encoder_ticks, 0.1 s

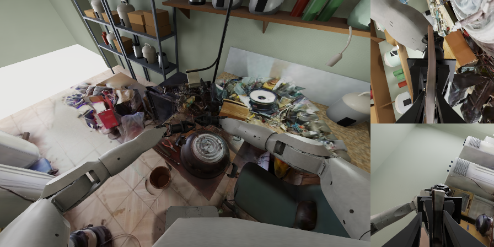R joints -54 -28 87 52 -105 -34 76, 626 -3 249, -8 96 25, 30 27 -92, 27. L joints 35 41 -63 -83 -74 -26 -28, 590 6 231, 26 -96 -10, 33 18 -93, 14. Torso joints -128. Base. Head 0 54. Camera 159 62 837, 59 0 -80, 0 -100 -1
1435,1724,3043,2642,858,1659,2918,27,2444,2516,1329,1100,1209,1749,1733,14,-128,0,0,2048,2048,2661

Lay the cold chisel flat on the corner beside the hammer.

1435,1724,3043,2642,858,1659,2918,27,2444,2516,1329,1098,1210,1749,1732,0,-128,0,0,2048,2048,2661
